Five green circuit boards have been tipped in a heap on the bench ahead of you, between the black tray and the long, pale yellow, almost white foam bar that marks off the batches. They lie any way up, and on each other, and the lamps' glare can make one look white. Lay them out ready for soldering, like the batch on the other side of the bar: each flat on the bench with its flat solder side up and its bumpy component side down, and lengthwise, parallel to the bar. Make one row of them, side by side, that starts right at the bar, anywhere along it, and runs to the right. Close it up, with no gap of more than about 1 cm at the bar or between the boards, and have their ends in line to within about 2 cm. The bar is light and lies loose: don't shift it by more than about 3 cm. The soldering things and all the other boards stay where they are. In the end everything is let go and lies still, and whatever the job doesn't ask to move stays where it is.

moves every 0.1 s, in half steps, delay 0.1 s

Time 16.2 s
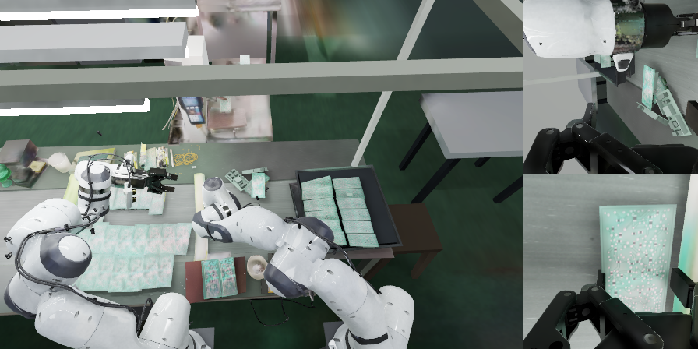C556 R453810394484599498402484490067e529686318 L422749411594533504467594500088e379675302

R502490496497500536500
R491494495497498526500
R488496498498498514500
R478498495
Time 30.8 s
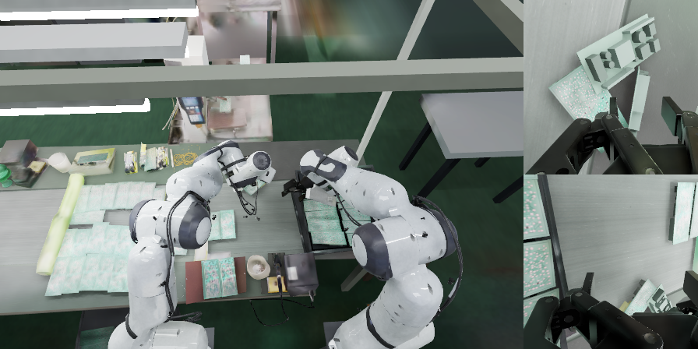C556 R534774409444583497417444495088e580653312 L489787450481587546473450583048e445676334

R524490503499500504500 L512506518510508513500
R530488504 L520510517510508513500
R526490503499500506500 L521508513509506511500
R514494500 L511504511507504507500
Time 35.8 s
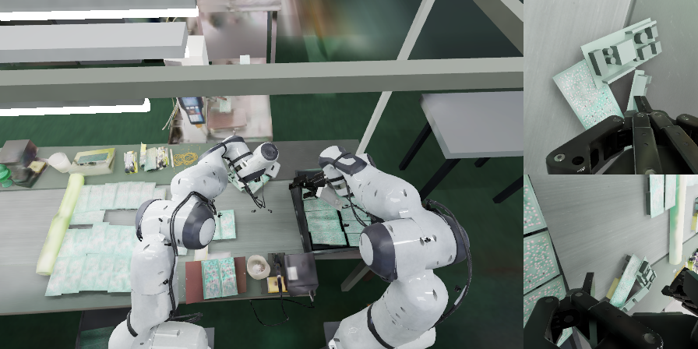C556 R539769412431572509428431505088e583652310 L490784450476590537467456584001e447677335

L496502499499486496540
L494504499497474494540
L496504501497466492540
L498506502497466490540
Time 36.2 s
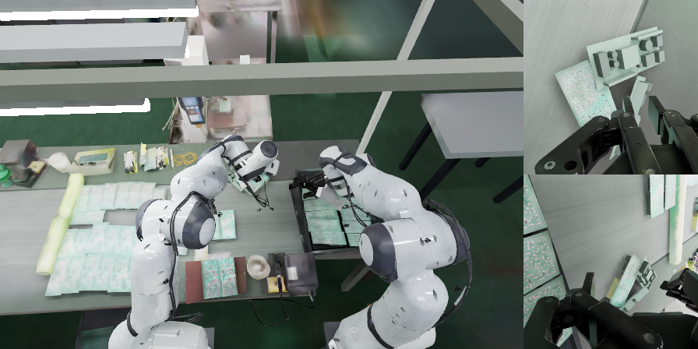C556 R539769412431572509428431505088e583652310 L489785449474591532451459577031e447678335

L496506499497466490540
L494506501497464490540
L496506501497464492538
L498506502495466491529
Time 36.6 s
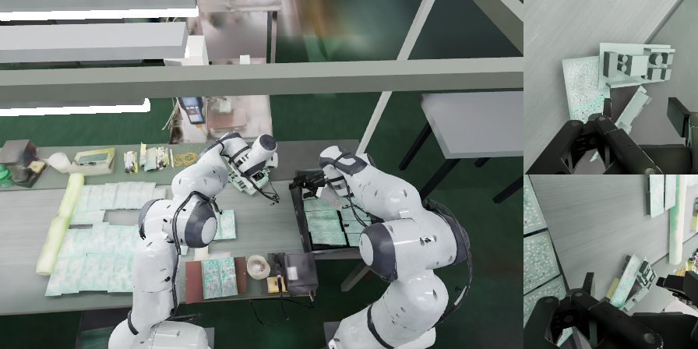C556 R539769412431572509428431505088e583652310 L487786449474594524429465561068e448681337

L496506501495466489520
L494504503497464490511
L494506501497464490500
L498506500497466490500
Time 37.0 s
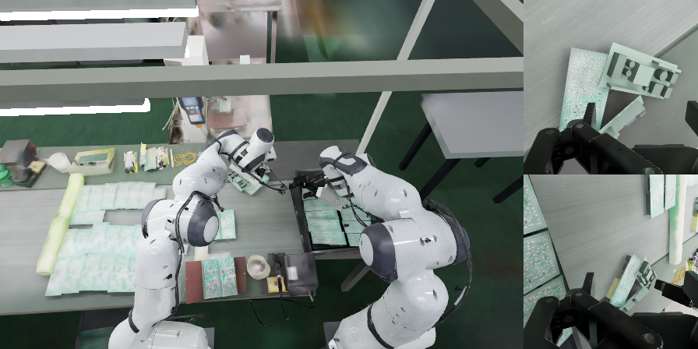C556 R539769412431572509428431505088e583652310 L486786449476596516415471544088e448683339

L498506502497466490500
L496506501497464490500
L496506501497464490500
L496506501497466490500
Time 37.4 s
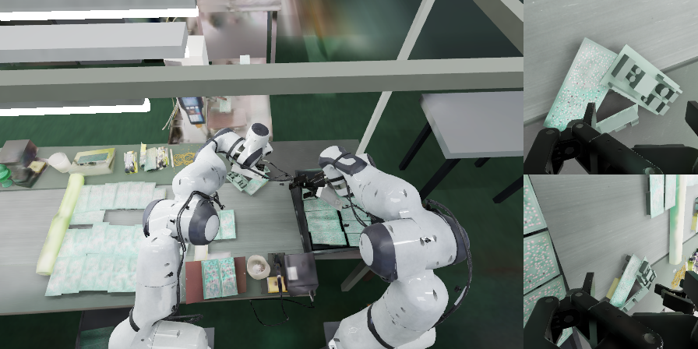C556 R539769412431572509428431505088e583652310 L484787449481598508403479516088e448686340

L496506501497466490500
L496506501495466489500
L496506501495466489500
L496504501497464490500
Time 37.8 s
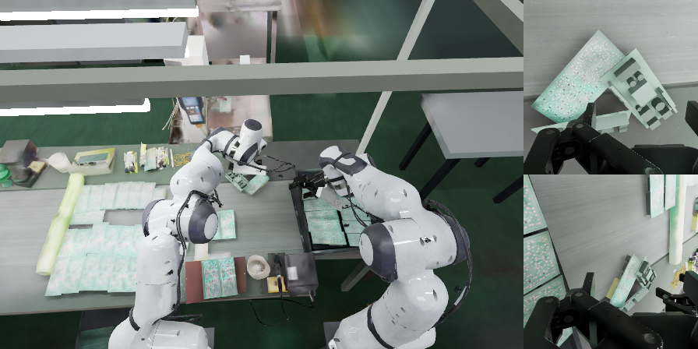C556 R539769412431572509428431505088e583652310 L483788449487599501401487491088e446688342

L496504499497464490500
L496504499497466490500
L496506501497466490500
L498508502497466490500
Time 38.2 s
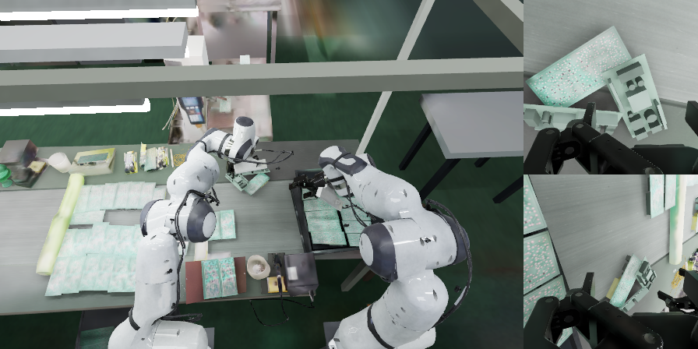C556 R539769412431572509428431505088e583652310 L482789449493600498406493468088e445689342

L498508502497466490500
L498506502497464490500
L498508502497464490500
L500512500499478492500
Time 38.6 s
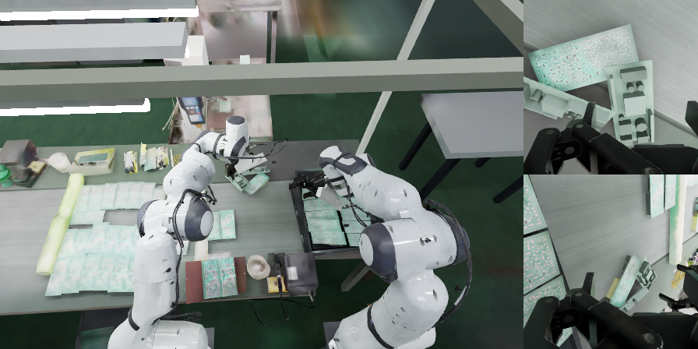C556 R539769412431572509428431505088e583652310 L480790449503600495419499441088e442689343

L500516500501488496500
L502512500500494498500
L502506500
hold
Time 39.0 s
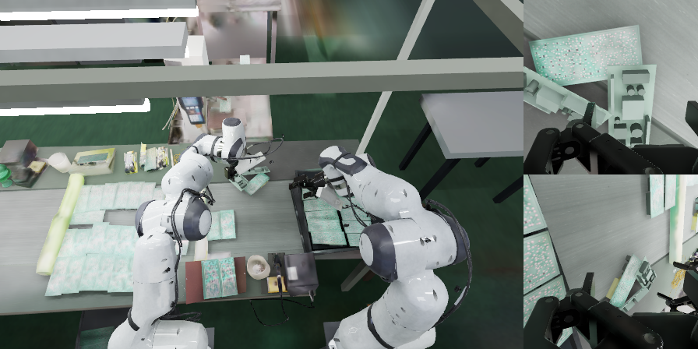C556 R539769412431572509428431505088e583652310 L480792448505600495423500437088e441689343

hold
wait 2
R490496503499498508500 L504514501
R481492506500498514500 L504528501
R465486518501496526500 L506548499
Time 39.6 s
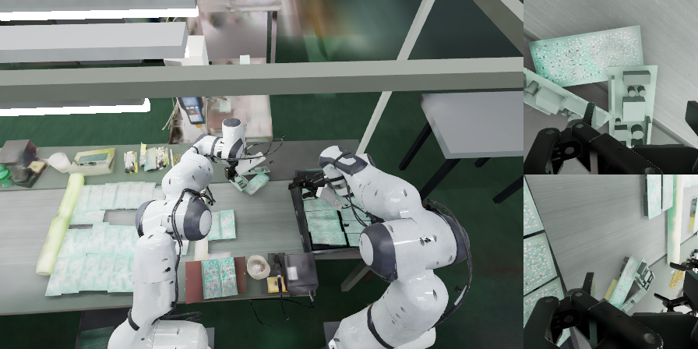C556 R537768412428569508431427505088e584653312 L481795448505600495423501437088e442691344

R457484523502496533500 L504556499500498498500
R450480526501496538500 L504552499
R453482524501496536500 L502544498
R451480522503496537500 L502526500
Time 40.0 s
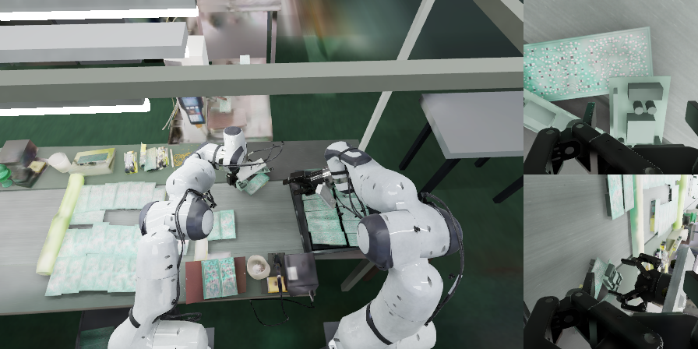C556 R528764416415552506448414503088e584656318 L481805448506600494423501436088e442694345

R451480524503496537500 L500514500
R451480524501496536500 L500504502502500502460
R452480526501496536500 L500500502502500502460
R452480526501498536500 L500500500500500502460
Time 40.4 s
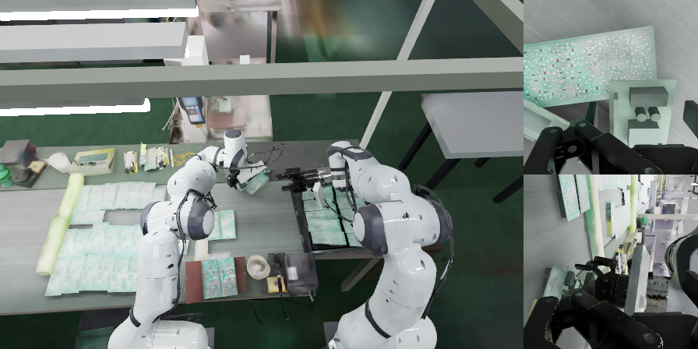C556 R517759420403524503476403502088e586663328 L482808448506600495423501436075e442696346

R451482524501498536500 L498500500500500500460
R447484521502498531500 L498500500500500500460
R443486519503498525500 L500500500500500500460
R452492512502498512500 L495486493500500500460
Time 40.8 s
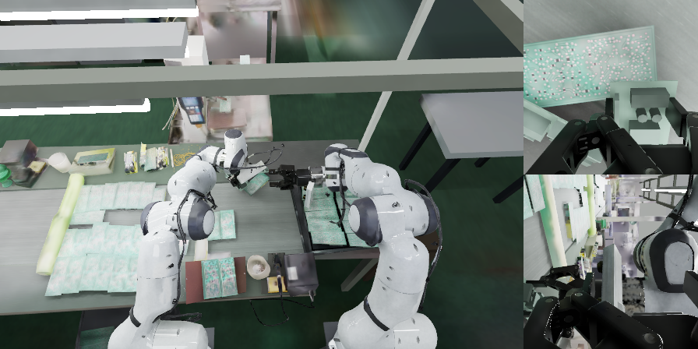C556 R507756423400504502496400501088e586670336 L482808448506600495423501436056e442695346

R467498506 L489474489500500500460
R487500504 L485450476503502494490
R496500503 L484440468506504487490
R501502504 L487460472504502488490
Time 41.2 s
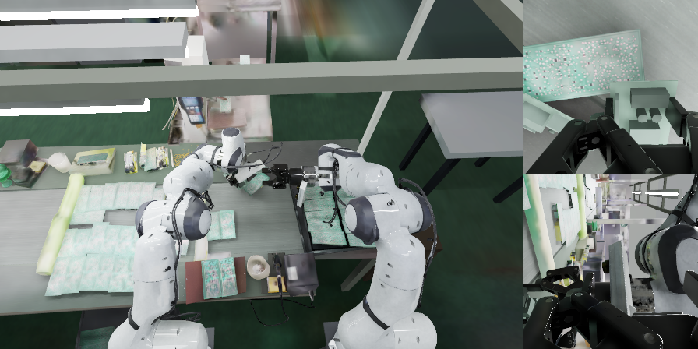C556 R501755424400501501499400500088e585672338 L480801445508600496422504437056e440689343

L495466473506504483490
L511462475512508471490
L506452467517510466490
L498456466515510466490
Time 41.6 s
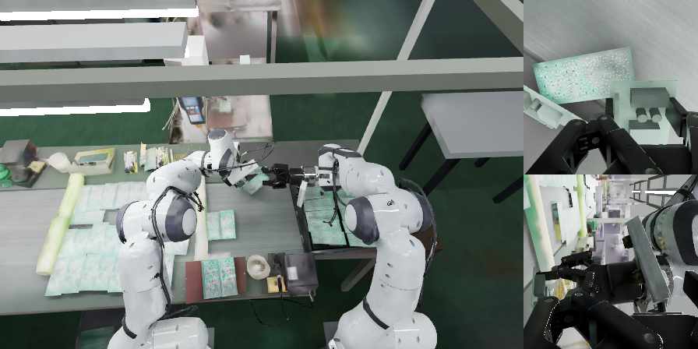C556 R502755424400501501499400500088e585672338 L480792440523597502422520441054e432679337

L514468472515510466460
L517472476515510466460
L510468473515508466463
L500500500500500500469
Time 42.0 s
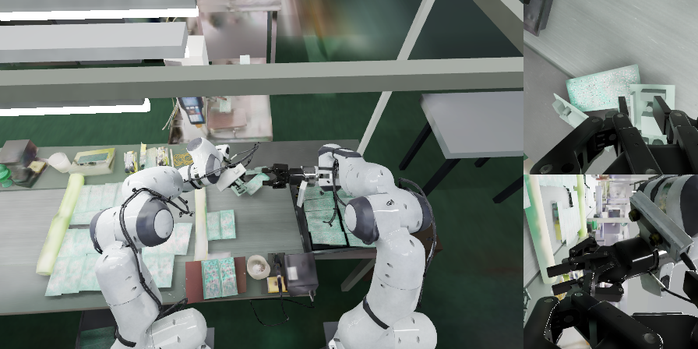C556 R502756424400501501499400500088e584672338 L482784435549587510427547451022e421672330

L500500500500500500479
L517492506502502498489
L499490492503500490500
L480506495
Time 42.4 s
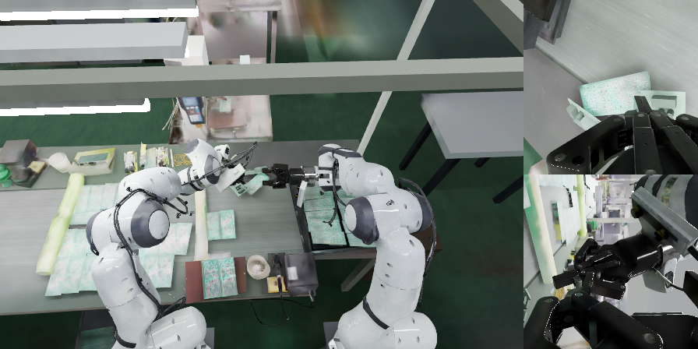C556 R502756424400501501499400500088e584673338 L480785434549586510427547451000e419672330

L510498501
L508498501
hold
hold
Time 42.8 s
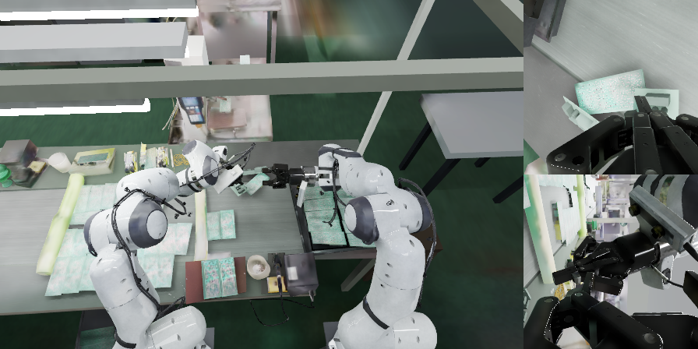C556 R502756424400501501499400500088e584673338 L481784435549586511427548451000e418672329

hold
hold
hold
hold
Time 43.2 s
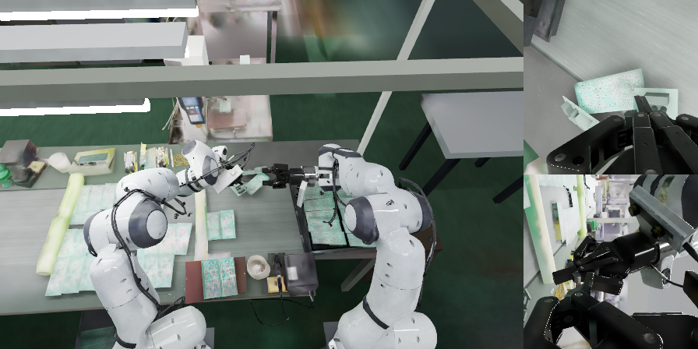C556 R502756424400501501499400500088e584673338 L482784434549586511427548451000e418672329

L495504509497500506540
L490508517496500512540
L481516536495498522540
L476522545493496525540
